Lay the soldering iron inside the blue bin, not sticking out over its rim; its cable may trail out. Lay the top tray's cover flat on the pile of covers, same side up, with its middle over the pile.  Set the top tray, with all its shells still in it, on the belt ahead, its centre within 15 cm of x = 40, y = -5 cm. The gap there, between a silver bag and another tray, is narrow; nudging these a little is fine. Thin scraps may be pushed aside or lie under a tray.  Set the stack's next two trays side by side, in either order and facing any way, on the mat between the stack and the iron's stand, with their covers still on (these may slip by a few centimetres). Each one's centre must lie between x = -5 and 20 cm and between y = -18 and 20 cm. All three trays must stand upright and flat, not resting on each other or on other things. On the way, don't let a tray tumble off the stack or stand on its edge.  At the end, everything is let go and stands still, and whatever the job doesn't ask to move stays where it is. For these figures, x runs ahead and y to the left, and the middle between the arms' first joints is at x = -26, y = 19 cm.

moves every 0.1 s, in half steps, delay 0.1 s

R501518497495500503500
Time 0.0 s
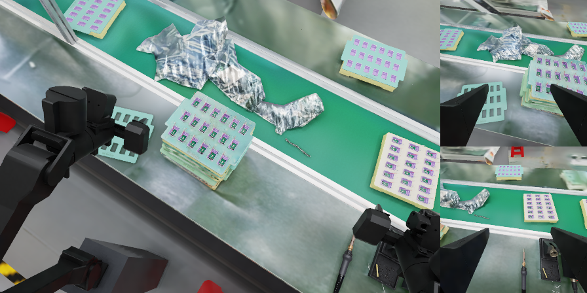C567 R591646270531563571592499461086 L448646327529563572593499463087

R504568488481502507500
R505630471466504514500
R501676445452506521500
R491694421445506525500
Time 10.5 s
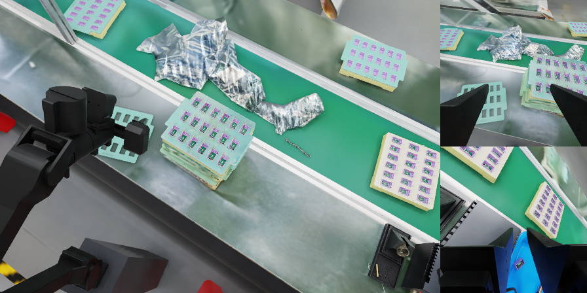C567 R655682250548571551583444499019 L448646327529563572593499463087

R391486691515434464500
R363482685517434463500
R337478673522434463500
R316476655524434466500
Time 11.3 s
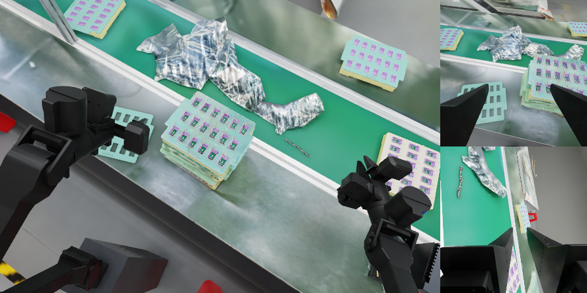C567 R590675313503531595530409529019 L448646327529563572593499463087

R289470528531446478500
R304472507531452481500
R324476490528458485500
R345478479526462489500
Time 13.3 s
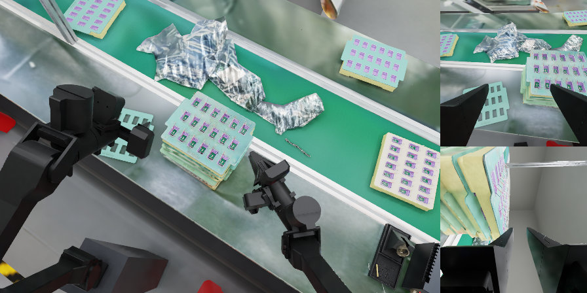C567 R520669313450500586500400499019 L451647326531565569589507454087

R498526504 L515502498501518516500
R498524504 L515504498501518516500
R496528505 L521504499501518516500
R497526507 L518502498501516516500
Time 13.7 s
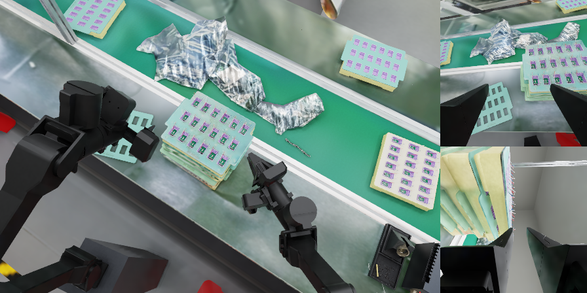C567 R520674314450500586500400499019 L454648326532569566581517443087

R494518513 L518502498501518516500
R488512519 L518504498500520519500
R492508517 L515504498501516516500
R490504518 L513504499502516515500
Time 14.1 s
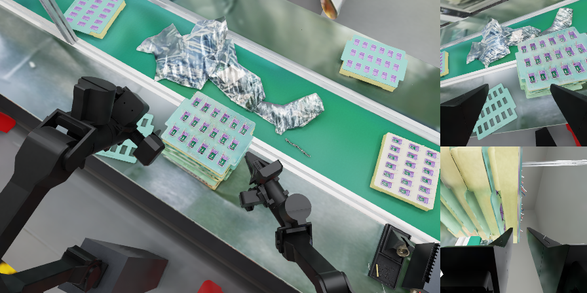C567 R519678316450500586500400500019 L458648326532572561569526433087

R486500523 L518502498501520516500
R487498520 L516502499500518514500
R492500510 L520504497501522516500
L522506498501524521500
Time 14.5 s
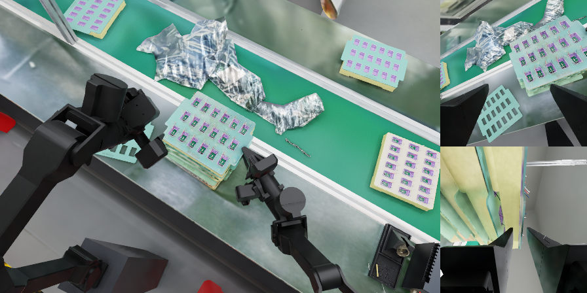C567 R516678320449500586500400500019 L461649325532575558558533425087

R501502502500500500482 L526506496502528522500
R500502500500500500482 L524504497502528522500
R500500500500500500493 L522506498502528522500
L524506497502530522500
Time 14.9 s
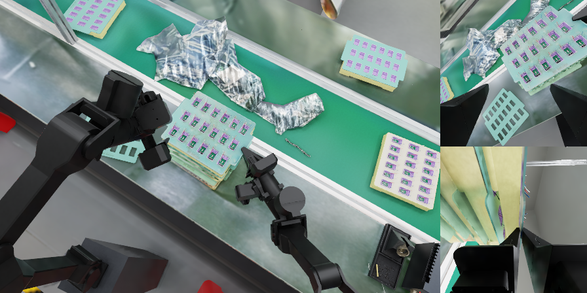C567 R516678320450499586500400499001 L466650325531579553537541417087

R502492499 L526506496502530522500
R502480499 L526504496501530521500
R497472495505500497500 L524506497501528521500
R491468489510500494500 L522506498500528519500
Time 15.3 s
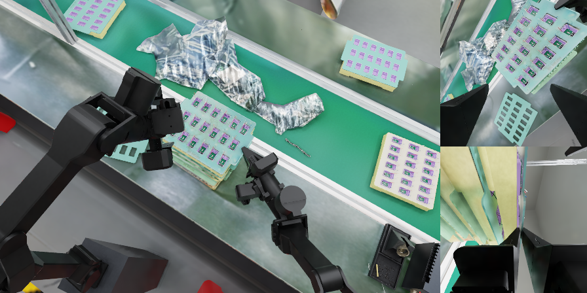C567 R517676320450500586500400500001 L471651324530583547512546412087

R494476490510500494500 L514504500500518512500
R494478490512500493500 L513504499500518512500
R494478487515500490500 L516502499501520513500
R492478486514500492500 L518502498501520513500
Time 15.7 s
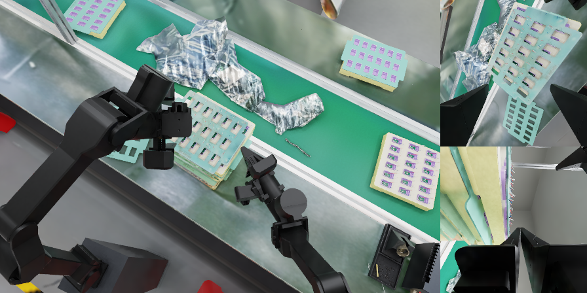C567 R515671318450496586495400492000 L474652324528586543495546412087

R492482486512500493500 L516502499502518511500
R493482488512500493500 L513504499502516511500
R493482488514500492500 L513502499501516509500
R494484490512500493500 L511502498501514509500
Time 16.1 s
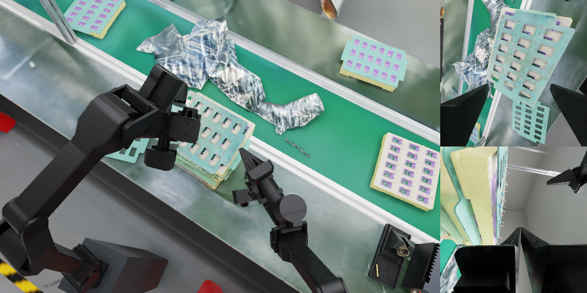C567 R514668316449491586489402484000 L477653323527588540479546414087

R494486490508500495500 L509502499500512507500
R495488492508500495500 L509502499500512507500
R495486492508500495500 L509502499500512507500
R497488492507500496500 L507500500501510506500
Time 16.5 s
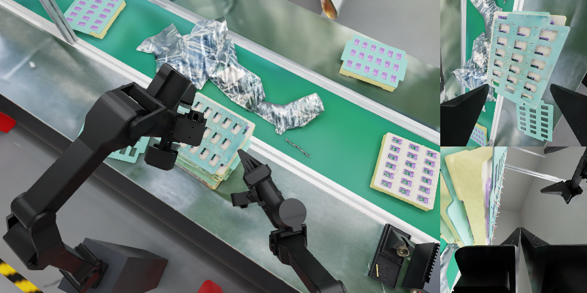C567 R513665314449488585485404478000 L479653323526589538469545416087

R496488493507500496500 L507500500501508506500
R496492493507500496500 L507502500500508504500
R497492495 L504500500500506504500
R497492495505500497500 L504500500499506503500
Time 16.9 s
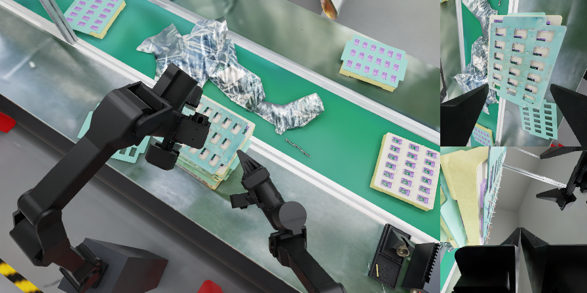C567 R512663313448486584482405473000 L481654323525590537462544418087

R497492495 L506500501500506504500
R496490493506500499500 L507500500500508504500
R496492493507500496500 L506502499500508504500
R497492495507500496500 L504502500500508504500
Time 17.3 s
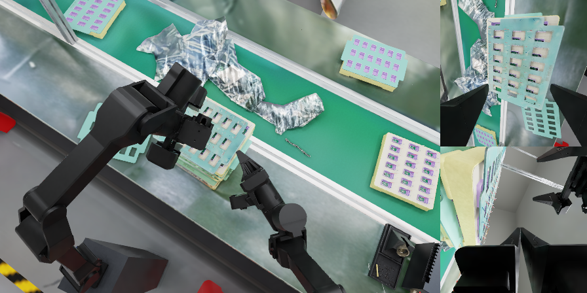C567 R512662312448484584481406471000 L482654323524590535457543420087

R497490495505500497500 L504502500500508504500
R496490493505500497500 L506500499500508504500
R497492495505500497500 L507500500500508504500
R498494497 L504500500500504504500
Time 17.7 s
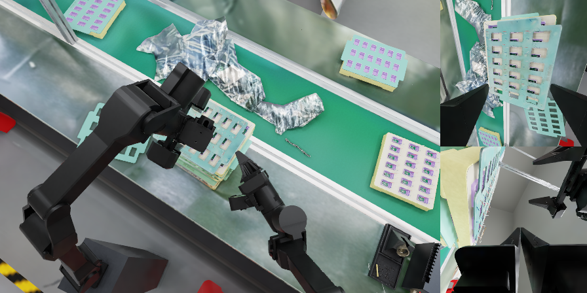C567 R511660311448482584479408467000 L483654322523591534452541423087

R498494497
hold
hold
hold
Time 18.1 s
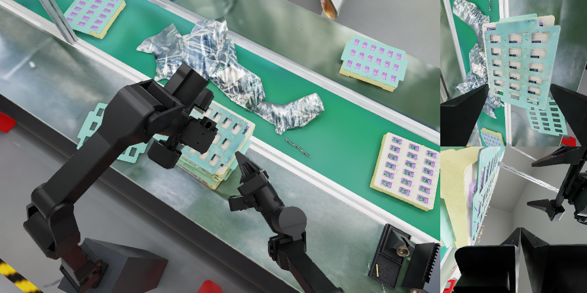C567 R511660310448482583478408466000 L484654322523591534450541424087

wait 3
R506502501497500502514 L493504507499500498488
R508504502492498505507 L486508516499502498488
R512504500488498507509 L484512520499500498487
R509506499486498508500 L486512518500500500492
R510506501486500508513 L486512518498500501484
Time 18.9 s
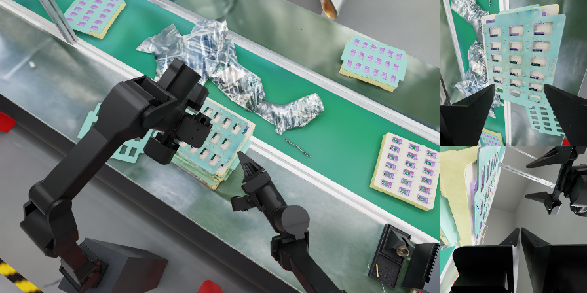C567 R513660310448485584481406471007 L481656325523591534450541423063

R509506499486500508500 L484510520497502499495
R511508498488498507509 L484512520499502498483
R510506501488498507506 L483512518499500498495
R510506501486500508500 L486512518499500498482
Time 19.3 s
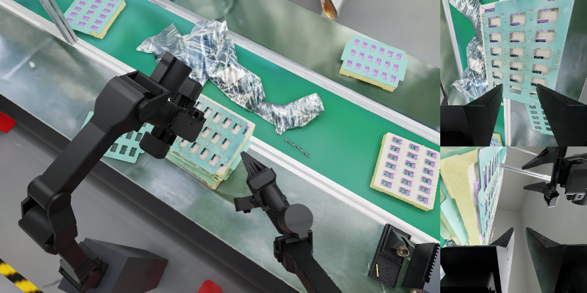C567 R515661310448489585486403480018 L478658329524592533450540423040

R510504501486500508500 L486512518499502498495
R512504500486500508500 L484512520498502501483
R511504498488500507500 L485512517
R509506499488500510500 L484512520499500498484
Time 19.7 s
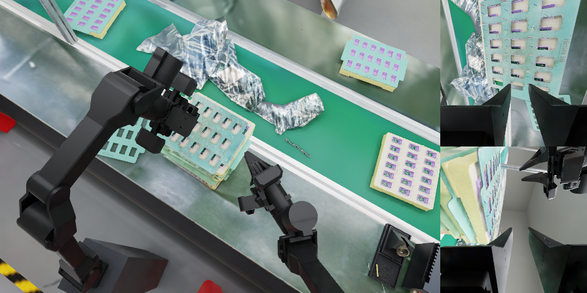C567 R517662310449494586492401489020 L475660333524592532450540423018

R509506499488500510500 L485512517
R509504499486500508500 L484512520499500498488
R510504501488500507500 L484510520
R507502500493500504500 L486512518
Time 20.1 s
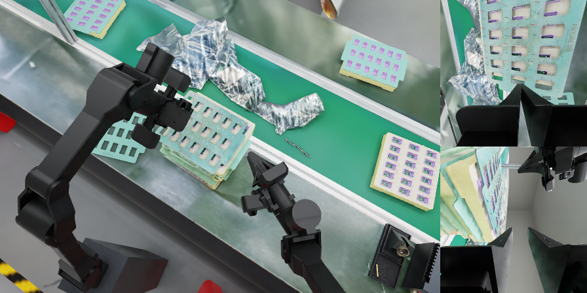C567 R519663310450499587498400497020 L471663337525592532451540423000

L484512520501502497500
L486512518
L484514520
L486510518
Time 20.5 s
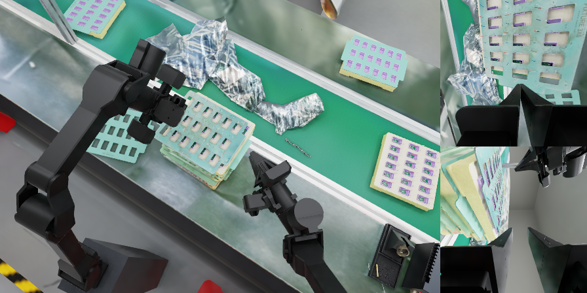C567 R520664310450500587499400500020 L468665341527591532451541423000

L484512520499502498500
L486512518
L484512520
L484512520501500497500
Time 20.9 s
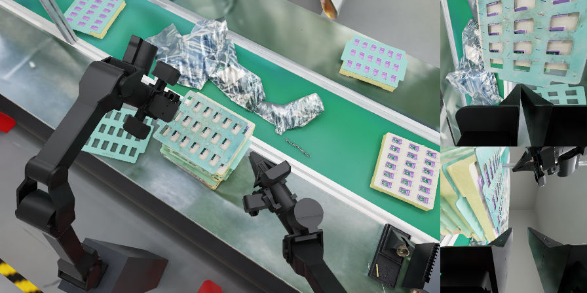C567 R520664310450500587499400500020 L465667345528591531451541423000

L484512520
L484512520
L486512518499502498500
L486512518
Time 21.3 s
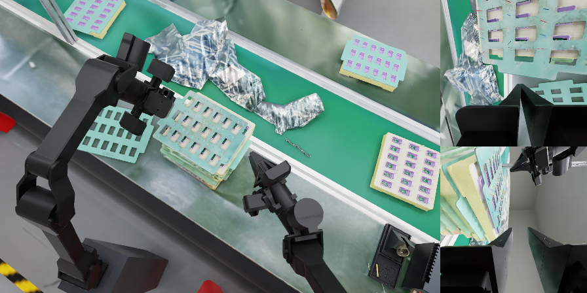C567 R520664310450500587499400500020 L462669349529591531451542423000

L486510518501504497500
L492516510
L499522503
L504528500
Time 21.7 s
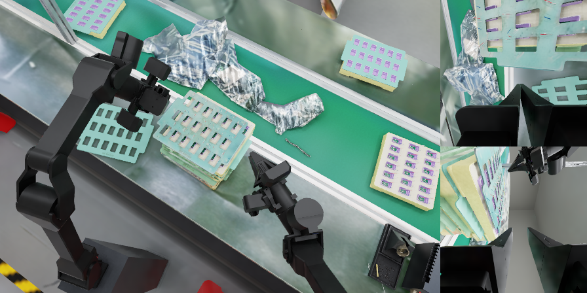C567 R520664310450500587499400500020 L459672352531590531450543424000

L503526498
L507522496
L510518494
L512512493
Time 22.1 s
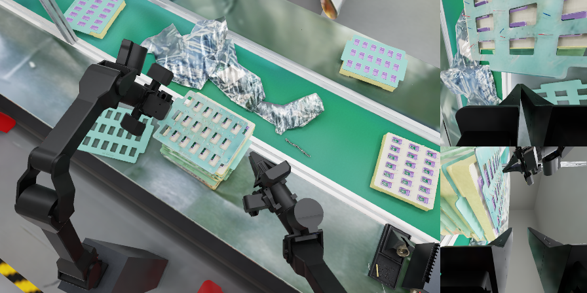C567 R520664310450500587499400500020 L460677351531590530450543424000

L514506492
L515500490
L514500489
L514498489
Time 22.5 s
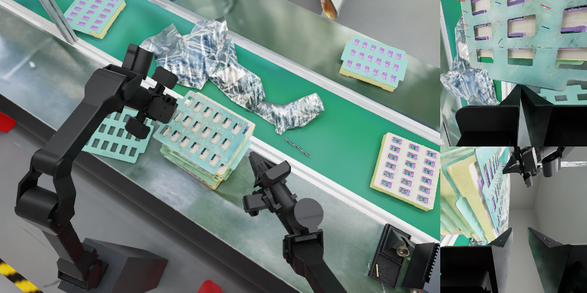C567 R520664310450500587499400500020 L463678350531590531450543425000

L515500490
L510498494
L507498496
L500492500500500500530
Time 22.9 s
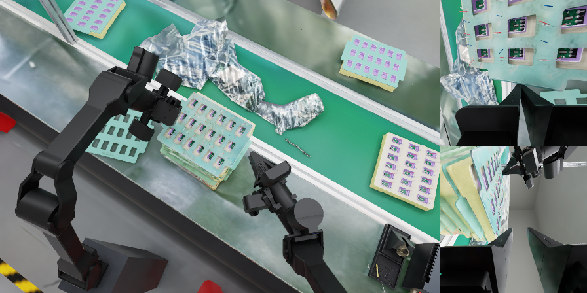C567 R520664310450500587499400500020 L465678348531590531450543425000

L496488500500500500530
L493486504500500500524
L493488504
L495488503
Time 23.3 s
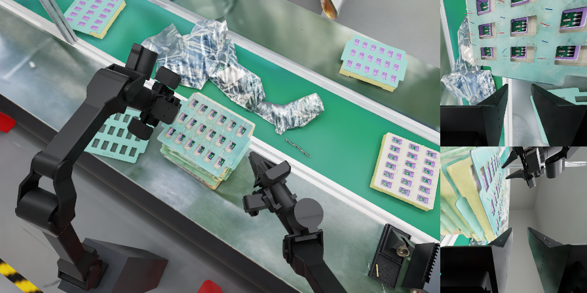C567 R520664310450500587499400500020 L465676348531590531450543424031

L498494501
L498494501500500500540
L500494500500500500540
L500492500500500500540
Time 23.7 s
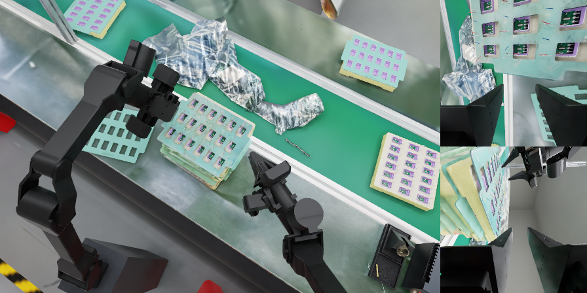C567 R520664310450500587499400500020 L464674349531590531450543424055

L500490500500500500520
L498492501500500500506
L497492499
L498492501
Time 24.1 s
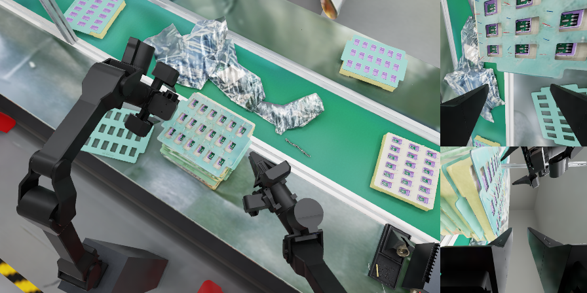C567 R520664310450500587499400500020 L464672349531590531451543424086

L498490501
L498492501
L498492501
L500492500
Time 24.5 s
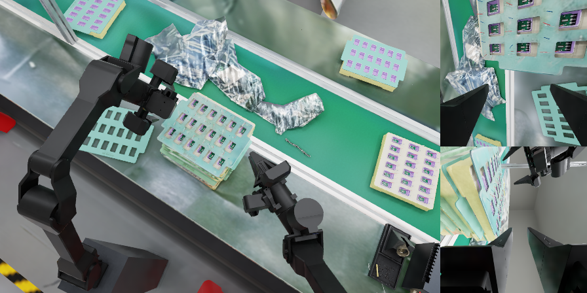C567 R520664310450500587499400500020 L464670349531590531451543424086

L500496500
hold
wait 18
R497512502 L503496493
R495524503 L509492487
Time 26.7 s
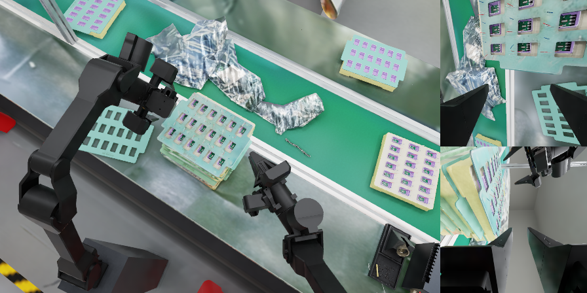C567 R520664310450500587499400500020 L464670349531590531450543424086

R496526505 L508492486
R496526505 L508492486499498503500
R496526505 L508492486
R496526505 L507492489
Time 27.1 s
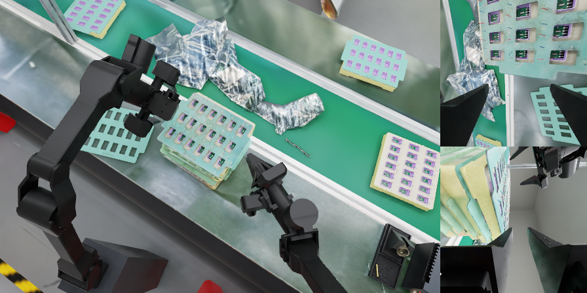C567 R519669311450500586499400500020 L465668346530591530450542424086

R496524505 L507490489
R496528505 L508488486
R496528505 L508492486501498502500
R493518511 L509492485
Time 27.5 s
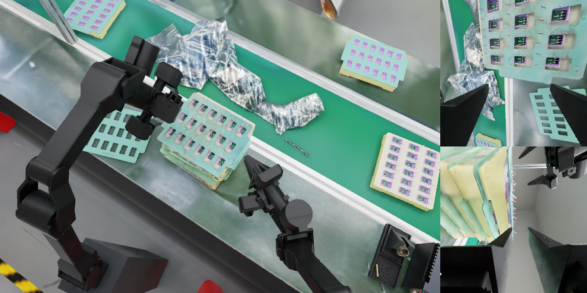C567 R518674312450500586499400500020 L467667343529591531450542424086

R488516519 L508490486
R487510517 L506492487
R488504519 L507492489498498501500
R489500524 L508492486
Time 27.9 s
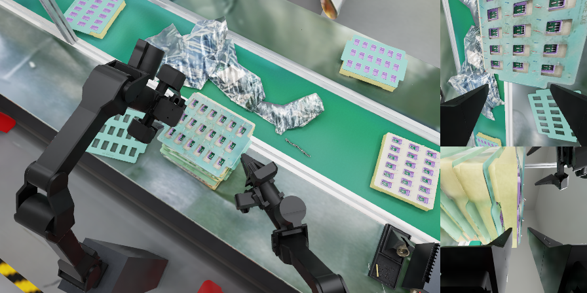C567 R516677315450500586499400500020 L469665341528591531450541424086

R489496524 L507490489
R493500511 L509490485501500502500
R498502504 L512488481
R501502502498500501480 L512486481501498502500
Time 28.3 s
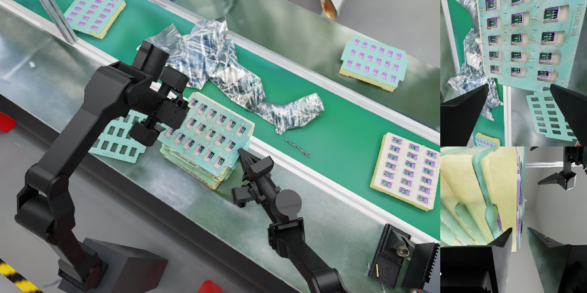C567 R514677318450500587499400500020 L471664338527591530450540423086

R500502500500498500480 L512488481
R498498501501498502494 L512486481
L512488481501498502500
R500492500 L512488481
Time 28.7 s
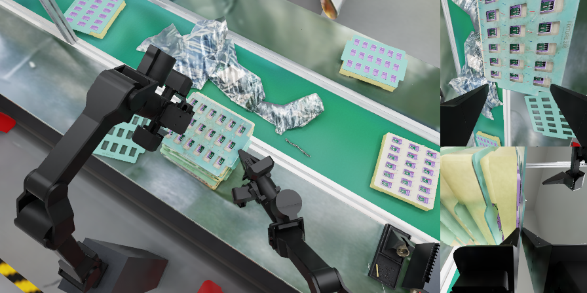C567 R514677318450500586500400499001 L473662334526592531450540423086

R500480500 L512486478504500502500
R497474495505500497500 L512486481
R496468490512500493500 L508488483
R495476492510500494500 L506492487
